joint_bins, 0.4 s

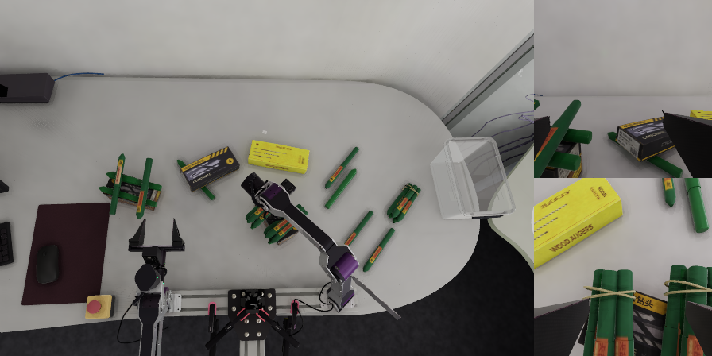R joints 42 108 94 -73 24 88, 316 -101 167, 30 -28 -91, -71 -71 -2, 76. L joints -1 1 1 -2 0 -1, 239 289 194, 100 -1 -3, -1 -100 1, 88. Camera -7 14 1301, 33 -6 -94, -2 -100 5

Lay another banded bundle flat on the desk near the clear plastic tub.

146 144 154 110 128 148 219 128 128 128 128 128 128 253
